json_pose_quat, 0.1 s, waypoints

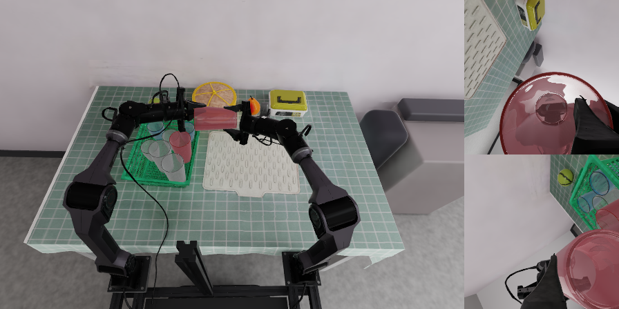R 417 -42 303, 58 75 -33, -52 3 -85, 70. L 440 47 332, 41 -87 -27, 44 -7 89, 12. Camera -147 -25 926, 56 -4 -83, -3 -100 3
{"right": {"position": [0.417, -0.042, 0.303], "rotation": [0.575, -0.695, 0.427, -0.061], "gripper": 0.070}, "left": {"position": [0.440, 0.047, 0.332], "rotation": [0.605, 0.730, 0.318, 0.017], "gripper": 0.012}}

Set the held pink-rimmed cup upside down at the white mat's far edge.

{"right": {"position": [0.418, -0.042, 0.305], "rotation": [0.576, -0.694, 0.428, -0.062], "gripper": 0.053}, "left": {"position": [0.438, 0.047, 0.338], "rotation": [0.609, 0.728, 0.314, 0.017], "gripper": 0.034}}
